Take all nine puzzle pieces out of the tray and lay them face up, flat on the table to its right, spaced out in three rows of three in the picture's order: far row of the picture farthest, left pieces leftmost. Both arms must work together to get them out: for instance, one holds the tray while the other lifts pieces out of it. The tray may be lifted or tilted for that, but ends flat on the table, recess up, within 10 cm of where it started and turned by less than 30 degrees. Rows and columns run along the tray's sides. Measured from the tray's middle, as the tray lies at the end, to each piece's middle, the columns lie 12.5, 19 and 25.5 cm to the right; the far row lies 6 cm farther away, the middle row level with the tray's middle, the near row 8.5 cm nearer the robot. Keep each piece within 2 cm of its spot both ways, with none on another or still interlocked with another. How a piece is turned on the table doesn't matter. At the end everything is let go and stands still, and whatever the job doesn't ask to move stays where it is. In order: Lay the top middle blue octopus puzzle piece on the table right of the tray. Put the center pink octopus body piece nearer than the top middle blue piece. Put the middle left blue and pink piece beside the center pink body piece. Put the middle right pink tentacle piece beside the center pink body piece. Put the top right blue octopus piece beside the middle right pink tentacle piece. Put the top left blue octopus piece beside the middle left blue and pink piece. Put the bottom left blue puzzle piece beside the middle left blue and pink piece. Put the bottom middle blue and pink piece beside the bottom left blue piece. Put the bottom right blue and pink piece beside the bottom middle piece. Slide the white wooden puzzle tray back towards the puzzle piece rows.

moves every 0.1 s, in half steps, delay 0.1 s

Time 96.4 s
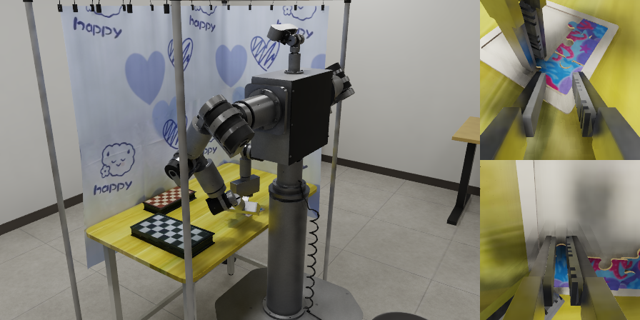C520 R504722692499600499573501568008e548625734 L508720685523561576596500471020e454624614

R498486504
R499482502
R499490502
Re504506497
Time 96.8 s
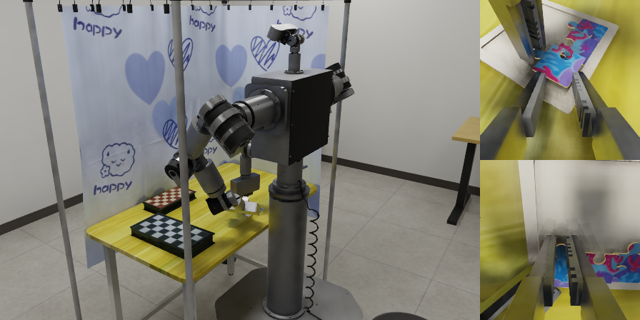C520 R504720693500600499573501569008e548624736 L508720685523561576596500471020e454624614

hold
hold
hold
hold
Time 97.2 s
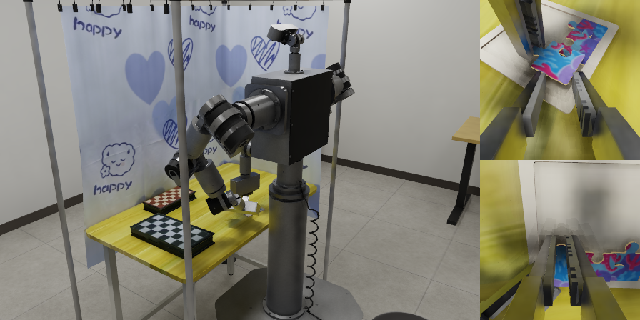C520 R504719693500600499573501568008e548625736 L508720685523561576596500471020e454624614

R503498504
R504498509
R503500511
R503500511
R503498508
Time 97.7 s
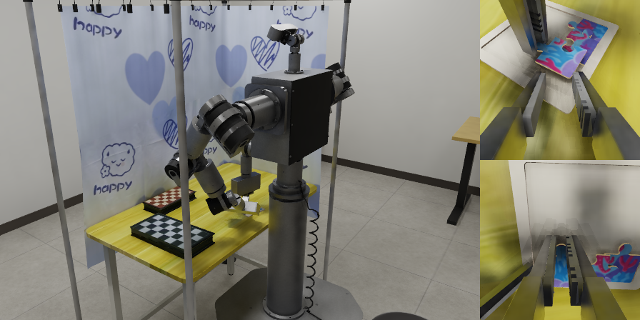C520 R505719695500600499573501569008e549625738 L508720685523561576596500471020e454624614

R503498508
R502500505
R502500505
R502500505
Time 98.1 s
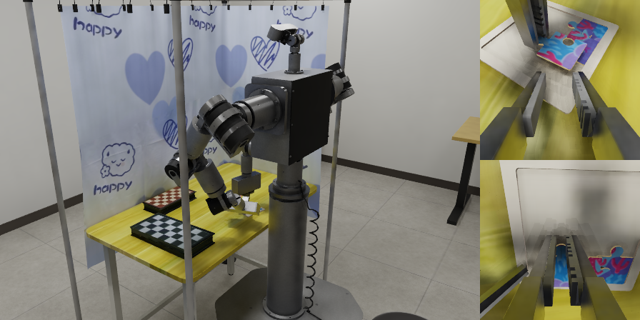C520 R506719696500600499573501569008e549625740 L508720685523561576596500471020e454624614

R502500505e509510500
R502500505e509510500
R503500504
R502500505
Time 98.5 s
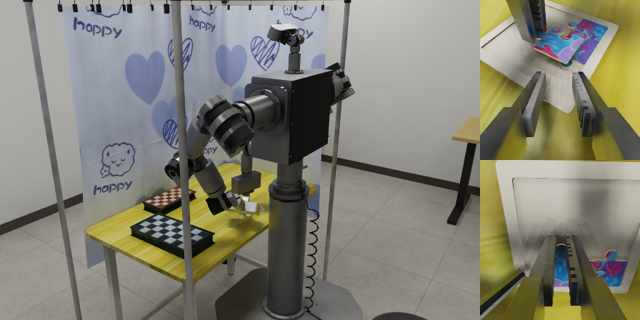C520 R505719697499600499573501568008e550626740 L508720685523561576596500471020e454624614

R502500505
R502498505
R502498505
R503500504
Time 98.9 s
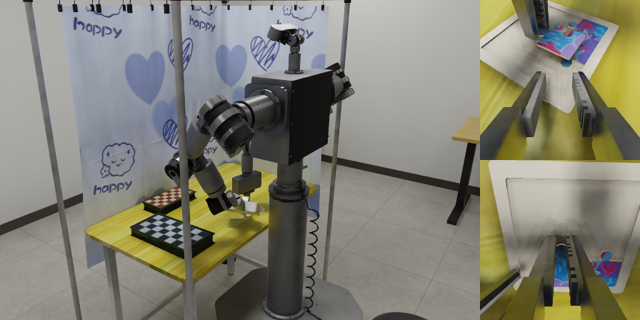C520 R506719698500600499573501568008e551626742 L508720685523561576596500471020e454624614

R503500504
R500500504
R500500504
hold
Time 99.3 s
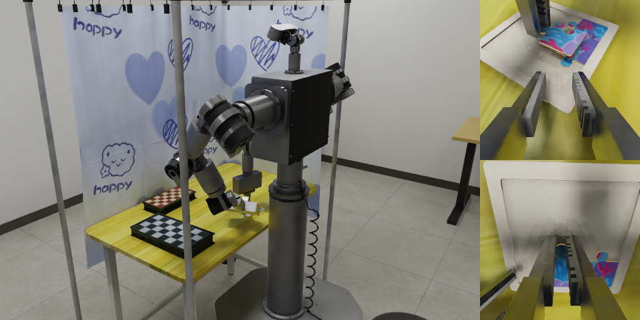C520 R507719699500600499573501568008e551626742 L508720685523561576596500471020e454624614

hold
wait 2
R500498500500506500500e503504499
R495494497497518501500e512514499
R490490497494532503500e526528502
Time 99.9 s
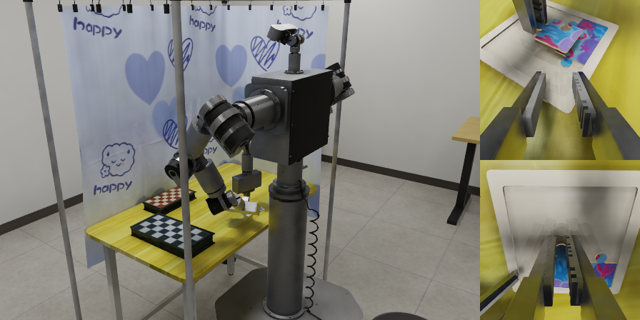C520 R506718699499600499576501565008e552627743 L508720685523561576596500471020e454624614

R490488506493546505500e539540502
R492490523493560505500e551548502
R500496543495570502500e559552499
R514504564496576498500e564552495
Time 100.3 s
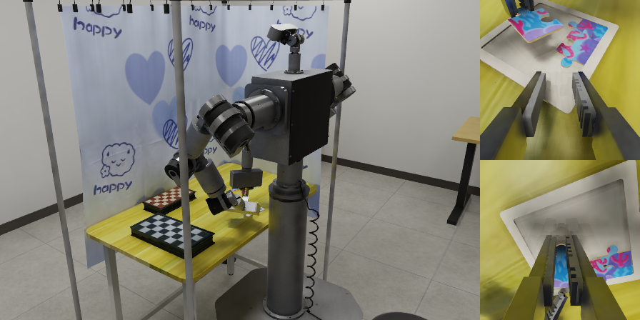C520 R504716702494600495595507530008e560636743 L508720685523561576596500471020e454624614

R529514578498578495500e567550492
R544522584502574492500e565544491
R551524579505564491500e558534492
R548520563504550493500e547526493
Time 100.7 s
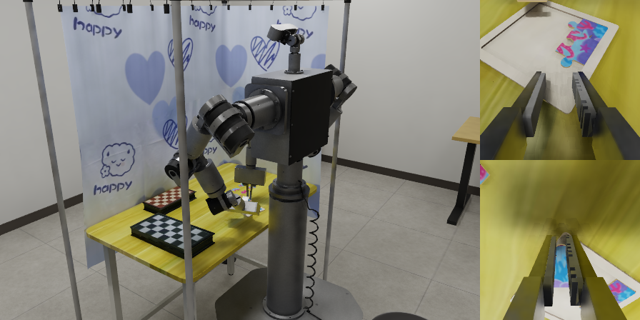C520 R512719721497600498594502467008e574646741 L508720685523561576596500471020e454624614

R534512538503530495500e528516494
R513506514502510496500e509504496
hold
hold
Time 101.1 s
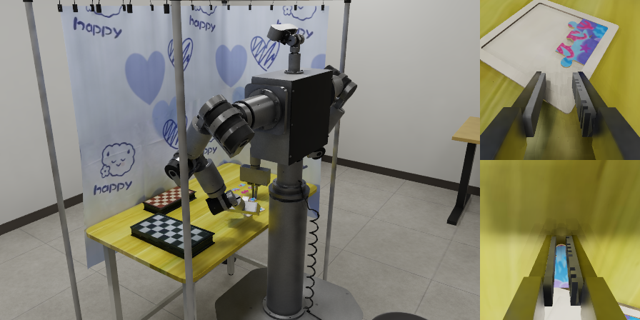C520 R516721726500600500589500455008e579648740 L508720685523561576596500471020e454624614

hold
hold
R500500500500500500507
R500500500500500500507
hold
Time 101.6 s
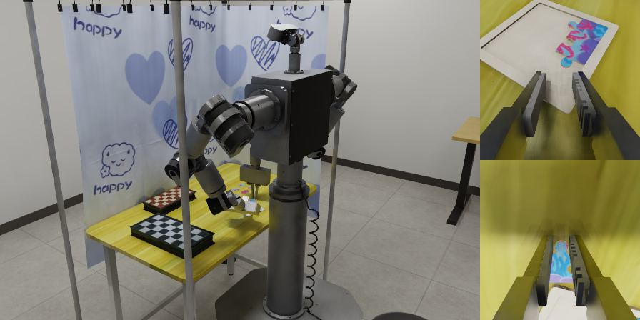C520 R516721727500600500589500455014e579648740 L508720685523561576596500471020e454624614

hold
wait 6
R497498496e499500502
R487492486500502504500e494496503
R474486475498504508500e486492509
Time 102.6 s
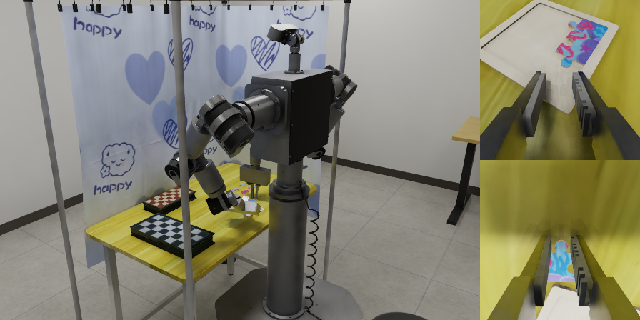C520 R516721725499600500589501453014e578648741 L508720685523561576596500471020e454624614

R467480465498506508500e478486511
R465478455497508510500e470482514
R467478447495508509500e468478515
R471478442496508507500e463474515
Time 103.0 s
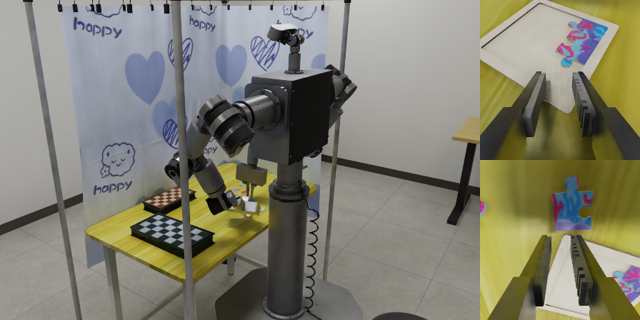C520 R509717717492600498586505449014e573645742 L508720685523561576596500471020e454624614

R482482439495510504500e462472516
R496490442495510502500e462470516
R509498448497512501500e465468516
R520504457499514497500e466468514
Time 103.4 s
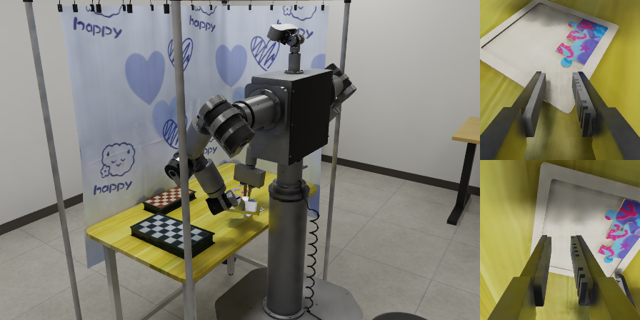C520 R506713703489599495580506441014e565639746 L508720685523561576596500471020e454624614

R530510468499514493500e467468512
R535514480500514491500e470470509
R539518491503514490500e473472509
R539520498505514491500e477476506
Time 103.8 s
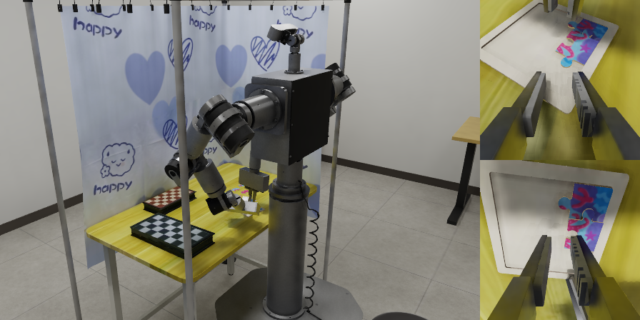C520 R514717697495600496572501431014e558632748 L508720685523561576596500471020e454624614

R532516503504512493500e484480505
R524512506504510493500e487486502
R516506504502506496500e493492501
R506502501e499496502
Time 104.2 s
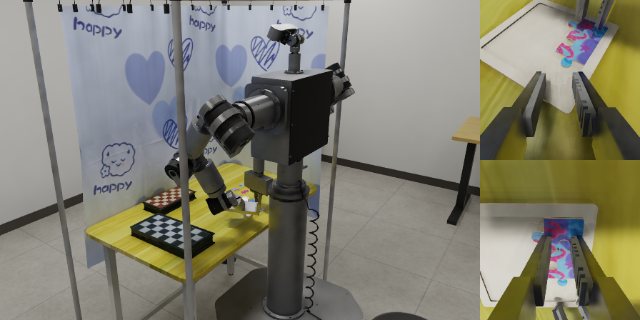C520 R520719697499600499567500425014e555628749 L508720685523561576596500471020e454624614

hold
hold
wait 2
R500502500501500498505
R501502503501502498505
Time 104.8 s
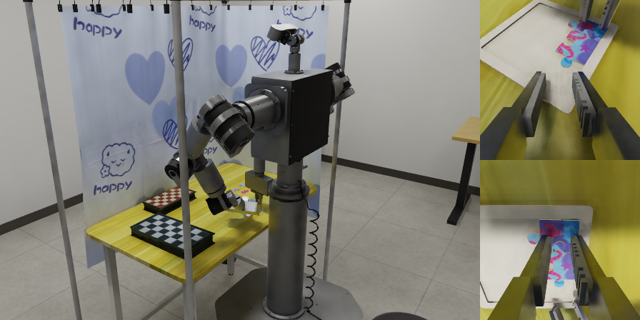C520 R520719697500600499566499425016e555628749 L508720685523561576596500471020e454624614

R501504503
R501506503
R502504501
R502504501
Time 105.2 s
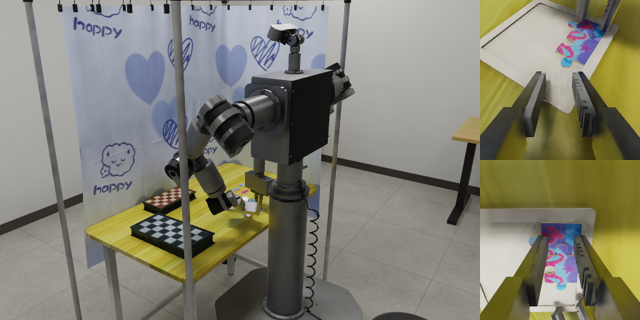C520 R520720698500600499566499425019e555628749 L508720685523561576596500471020e454624614

R502504501500502500500
hold
hold
hold
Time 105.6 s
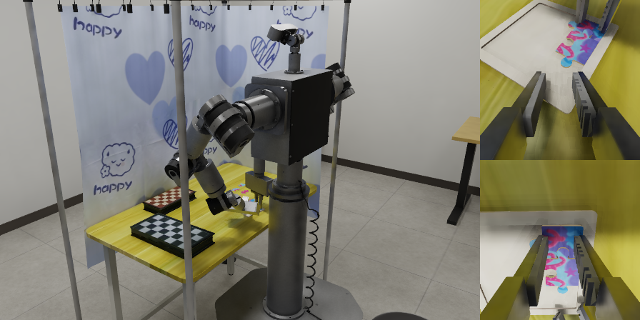C520 R520720698500600499565500424019e555628749 L508720685523561576596500471020e454624614

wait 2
R499500497
R500500491
R501500494
R497504496
R497506496
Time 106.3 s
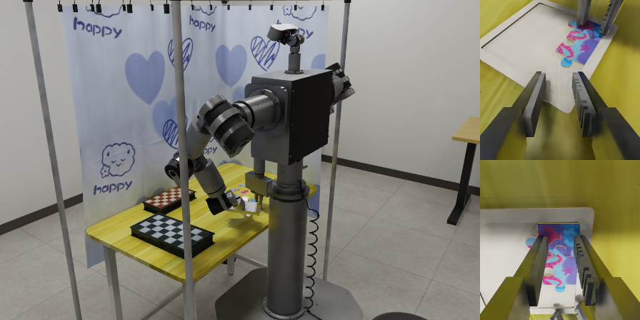C520 R520721697500600499565500424019e555629749 L508720685523561576596500471020e454624614

R499506497
R498506499
hold
hold
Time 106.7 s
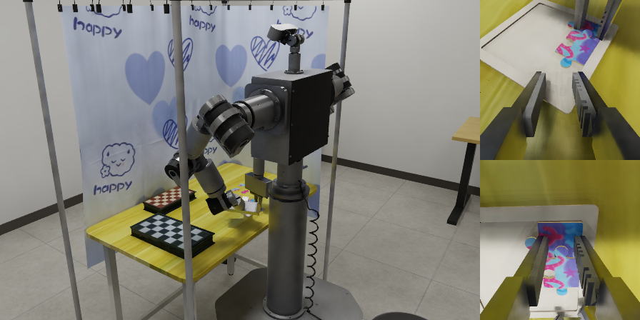C520 R520722697500600499565500424019e555629748 L508720685523561576596500471020e454624614

R500500500500500500489
R502500501500500500489
hold
hold
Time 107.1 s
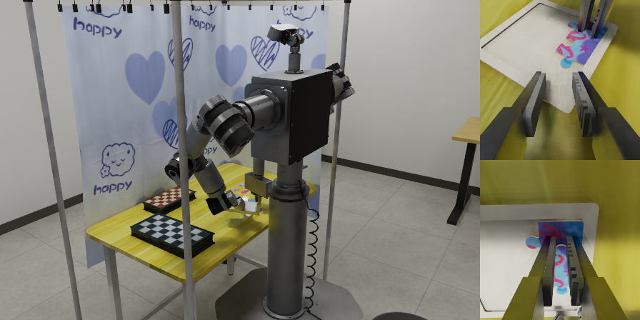C520 R519722697499600499565500424008e555629748 L508720685523561576596500471020e454624614

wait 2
R499496502
R500492504
R500486504
R499482502
R499488502
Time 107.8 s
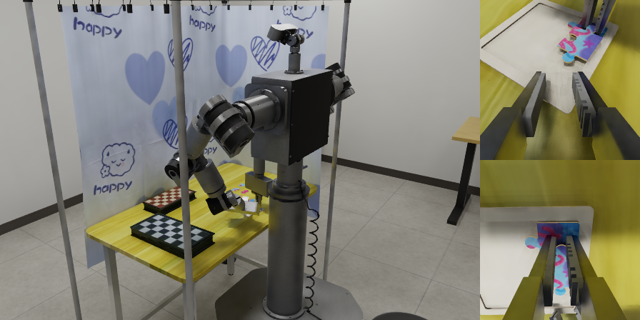C520 R520720697500600499566499424008e555628748 L508720685523561576596500471020e454624614

R500498500
hold
hold
R496496500e502502501
R486490493496496503500e505506498
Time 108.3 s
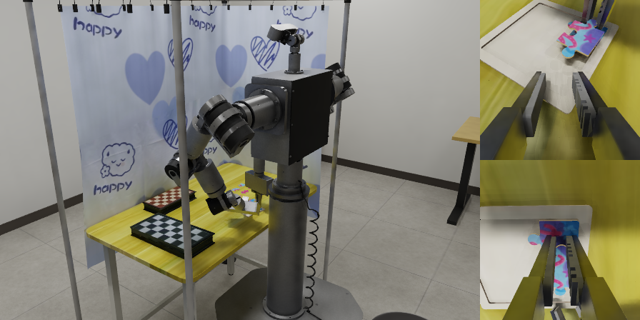C520 R519719698500600499565500424008e555629749 L508720685523561576596500471020e454624614

R470482484494492508500e513514498
R458474485494492512500e519522494
R452468488492492516500e526528493
R448464500492492516500e532534490
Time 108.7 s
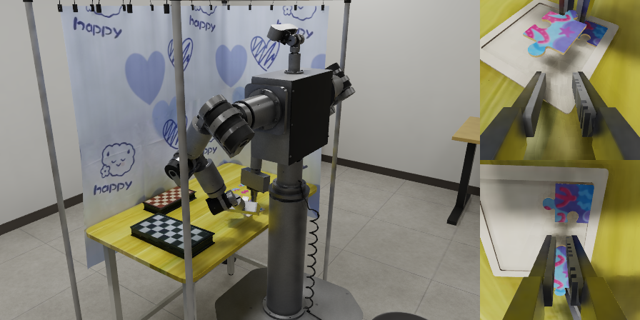C520 R511713694491599493570502429008e559633748 L508720685523561576596500471020e454624614

R446464517494494515500e537538485
R455472535495498513500e542540484
R467482555499502511500e546540481
R484494573503504506500e550540478
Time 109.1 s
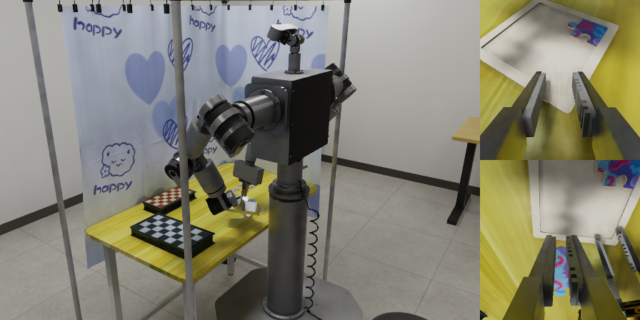C520 R501707703481598491572507431008e568641744 L508720685523561576596500471020e454624614

R505506586504506500500e553540476
R529522596505510494500e555536472
R551534597506510489500e555534472
R568540590506508485500e552530473
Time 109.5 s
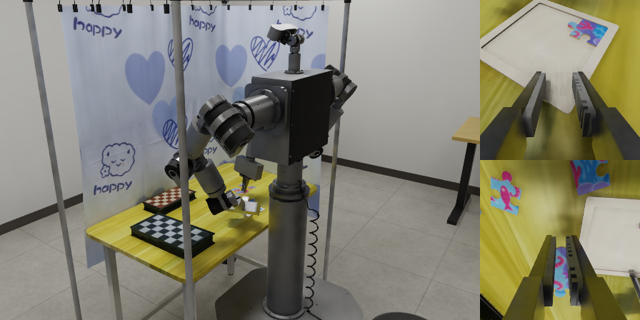C520 R506710723484599496568508428008e579648739 L508720685523561576596500471020e454624614

R580542580505508482500e550524474
R583540566504508484500e544520476
R576536549501506485500e538516479
R561526534500504487500e524510483
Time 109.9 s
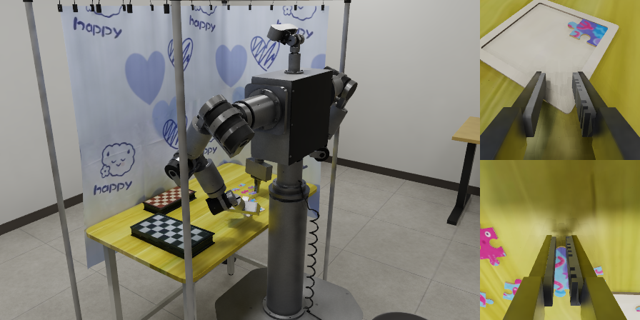C520 R523719738496600499566502425008e588653734 L508720685523561576596500471020e454624614

R535514518502504492500e514504491
R512506506e504502497
hold
hold
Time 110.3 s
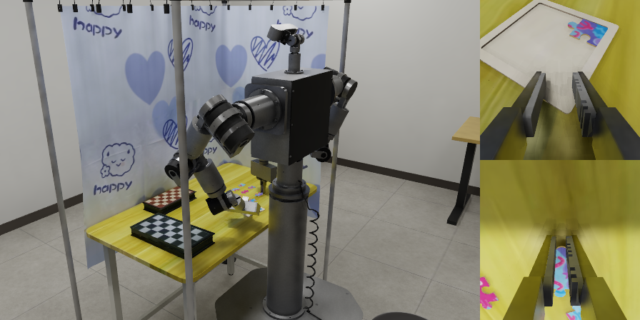C520 R527721741499600500565500424008e591654733 L508720685523561576596500471020e454624614

hold
hold
R500500500500500500508
R500500500500500500508
hold
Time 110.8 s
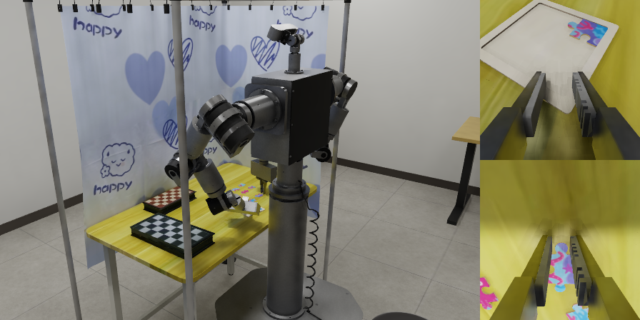C520 R527721741500600500565500424015e591654733 L508720685523561576596500471020e454624614

hold
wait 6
R493496496499496502500e496498503
R472490485499486506500e487496507
R446480470499474511500e476492515
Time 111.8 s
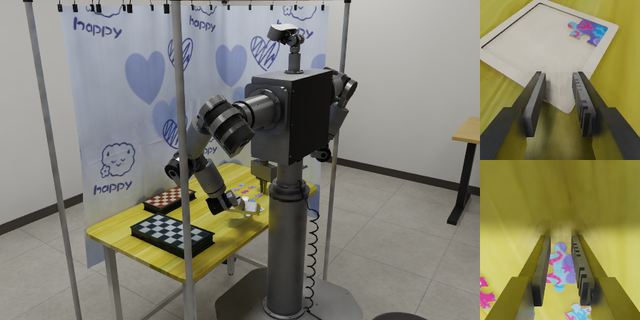C520 R526720739498600499568501426015e589653734 L508720685523561576596500471020e454624614

R426470455499462515500e467486521
R418462441500452518500e458482523
R419460426500446518500e452476527
R427462415502438517500e447470529
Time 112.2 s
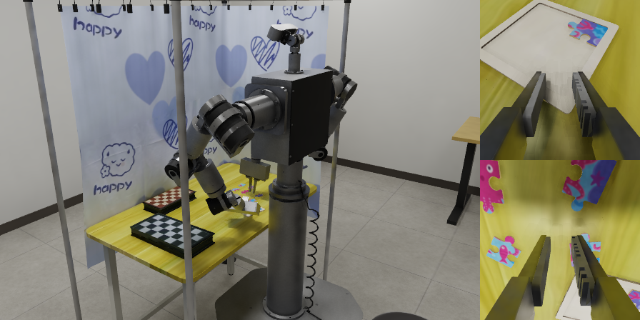C520 R508713726486599496588510455015e581649738 L508720685523561576596500471020e454624614

R443468410504434513500e444466529
R463478411504434509500e442462529
R484490417506434505500e445460528
R505504430509434500500e447456524
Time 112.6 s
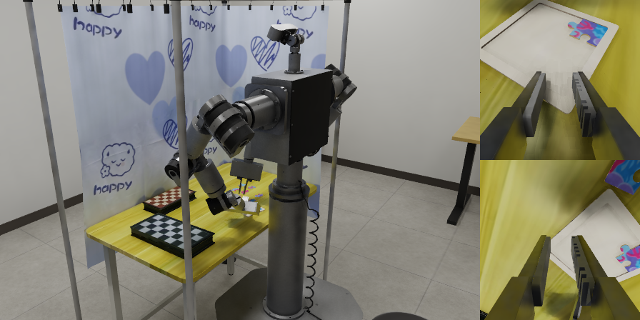C520 R500708708481598491598518498015e570643743 L508720685523561576596500471020e454624614

R523516447511438497500e450456522
R536526469511446492500e456456520
R544534489511454488500e460458515
R546534503511460488500e466462514
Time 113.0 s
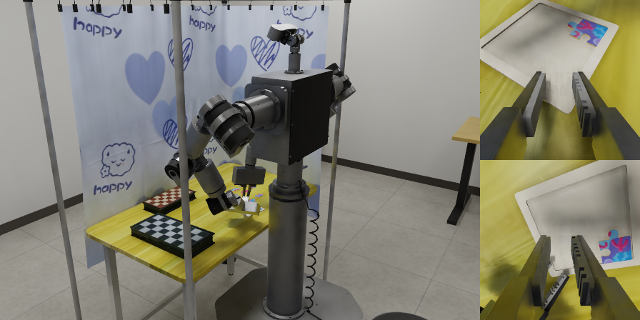C520 R507713698491599492587512547015e559633748 L508720685523561576596500471020e454624614

R542532515510468489500e472468510
R538528522510476489500e478474507
R527520521509484491500e485480503
R516512513505492496500e490488502
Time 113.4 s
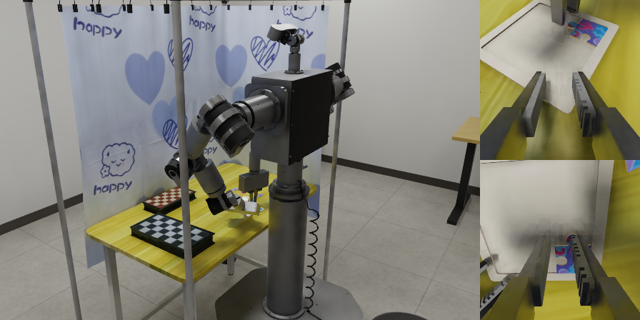C520 R514719701499600498578502563015e555627750 L508720685523561576596500471020e454624614

R505502503e496496503
hold
hold
hold
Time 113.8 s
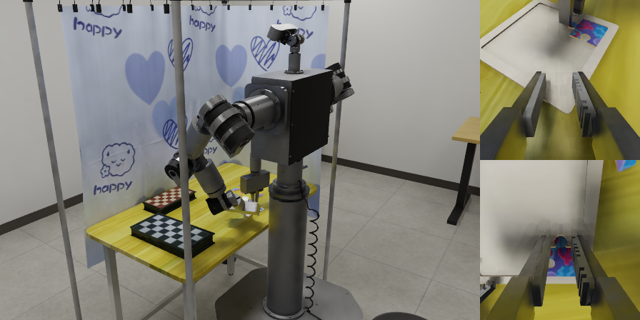C520 R516720702500600499576501565015e554626751 L508720685523561576596500471020e454624614

hold
R500502500
R500504500
R498506499500498500500
R500506500
R501504498
R501504498e508512493
R500504500e508514493
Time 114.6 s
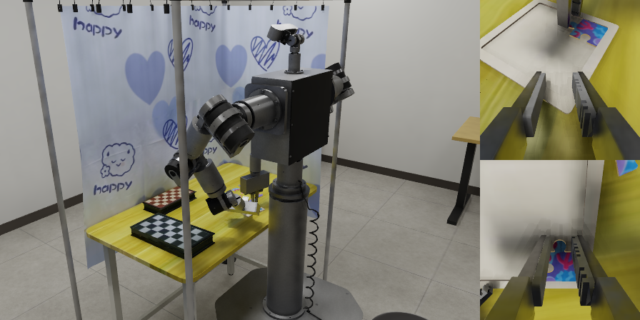C520 R516721702500600499576501565015e554626750 L508720685523561576596500471020e454624614

hold
hold
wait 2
R496500503
R493498505
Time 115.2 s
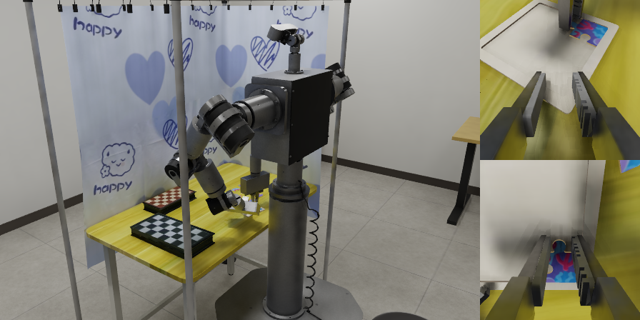C520 R516721702500600499576500566015e555628750 L508720685523561576596500471020e454624614

R496498503
R500504500
R501508498
R502506496
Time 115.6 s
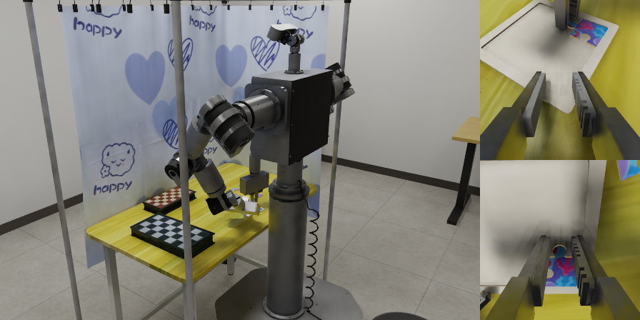C520 R515721703500600499576501565015e555628750 L508720685523561576596500471020e454624614

R501504498
R500506500
hold
hold
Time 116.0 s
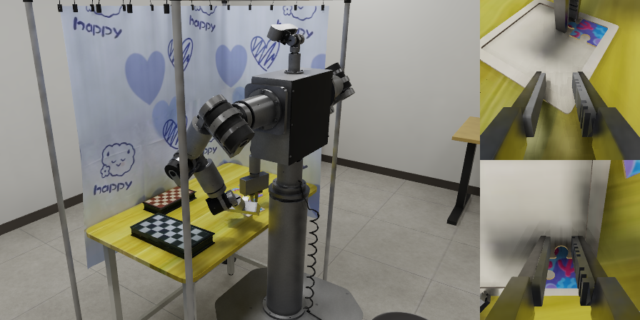C520 R515722702500600499576500565015e555628749 L508720685523561576596500471020e454624614

R498500499500498500492
R500500500500498500492
R499500502
hold
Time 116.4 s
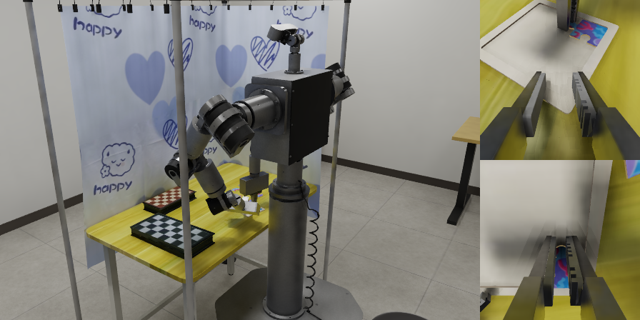C520 R515722702500600499575501566007e555628749 L508720685523561576596500471020e454624614

Re503506495
Re505508494
R501496503
R502492505
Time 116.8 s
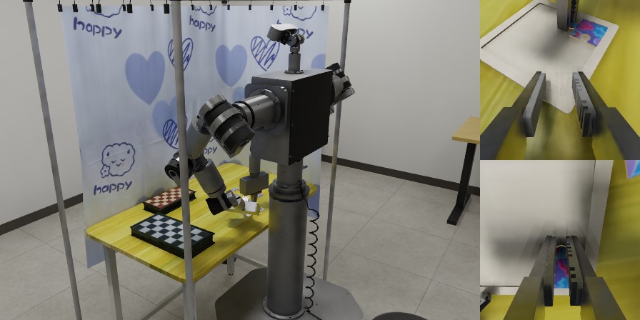C520 R515722702500600499575501566007e555629749 L508720685523561576596500471020e454624614

R500486504
R499482502
R500490500
hold
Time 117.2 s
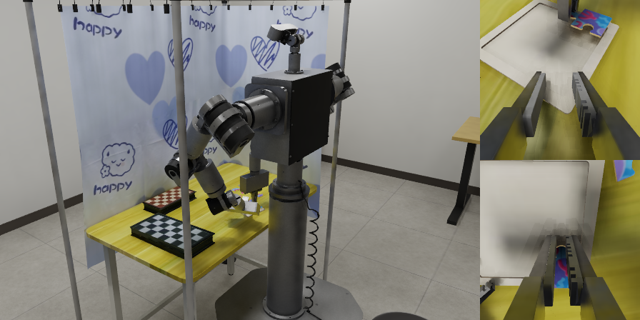C520 R515719703500600499574501567007e555628750 L508720685523561576596500471020e454624614

hold
hold
R496498498500502500500e499502497
R487492491498506504500e505506496
R475482487495510506500e511512497
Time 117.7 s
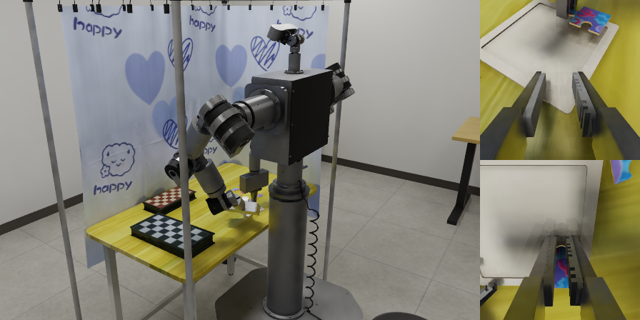C520 R514718702499600499576502565007e556629750 L508720685523561576596500471020e454624614

R465472484491514509500e515518497
R456466486491520513500e521522495
R450462492490526515500e525528491
R447460506487532516500e530532491
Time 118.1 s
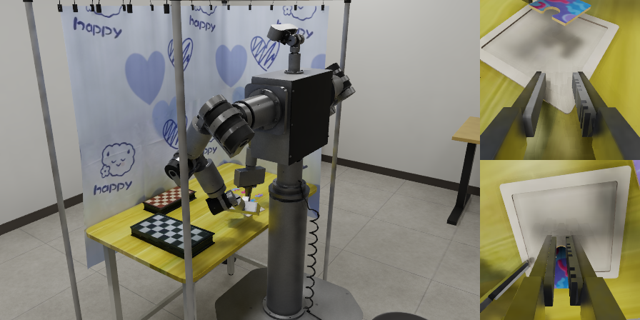C520 R504711700489599493584513552007e560633748 L508720685523561576596500471020e454624614

R452462522486538513500e535534489
R459466540488544510500e539536482
R469474560490550506500e542538479
R485486576491554504500e545538478
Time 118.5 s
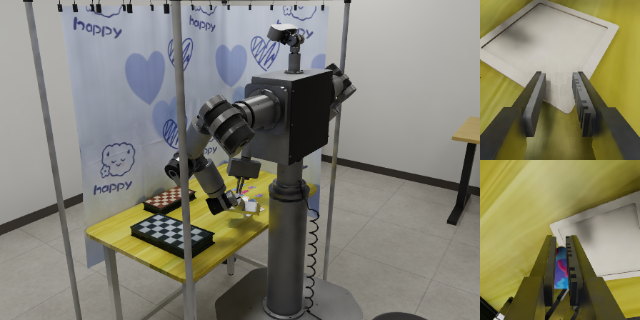C520 R494703709477597489595524520007e568641745 L508720685523561576596500471020e454624614

R507502591491558500500e550538477
R529516601492560494500e552536473
R551528601494560490500e551532470
R570538600496558487500e551530470
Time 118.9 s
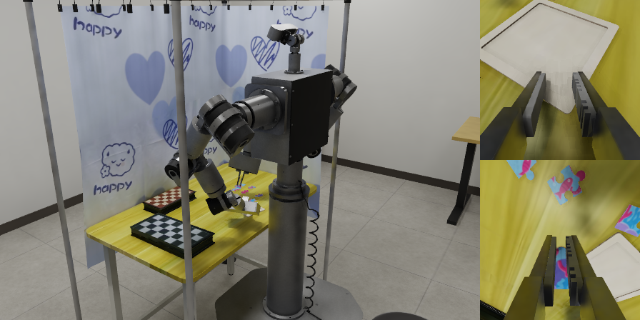C520 R500706730477597495594521474007e579648740 L508720685523561576596500471020e454624614

R588546591498556483500e548526469
R599548579497552480500e545522469
R604548565497546480500e542518472
R597542548499538481500e535514476
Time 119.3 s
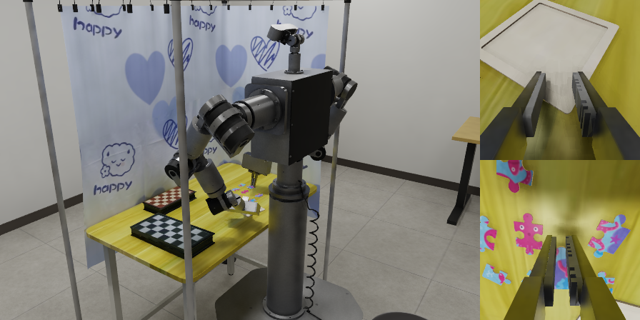C520 R520715748489599499578508439007e588653734 L508720685523561576596500471020e454624614

R585534535499532484500e529510479
R564524524499524488500e521506486
R537514510499512493500e511504492
R514504503e502500496
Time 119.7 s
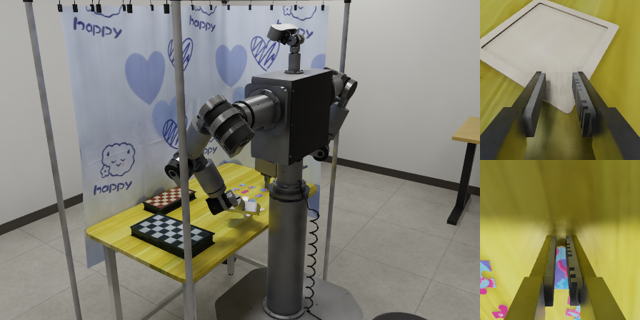C520 R534721754499600500567501426007e594655730 L508720685523561576596500471020e454624614

hold
hold
hold
hold
R500500500500500500512
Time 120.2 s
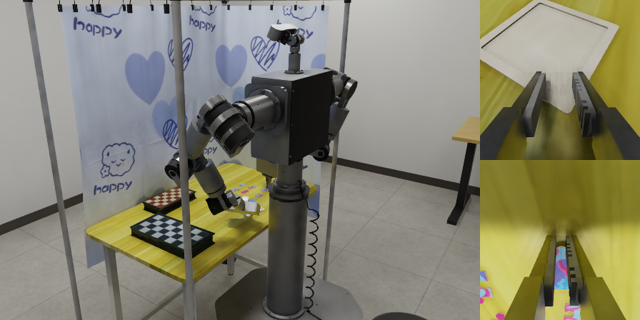C520 R535721754499600500566500425007e594655730 L508720685523561576596500471020e454624614

R500500500500500500512
hold
hold
hold
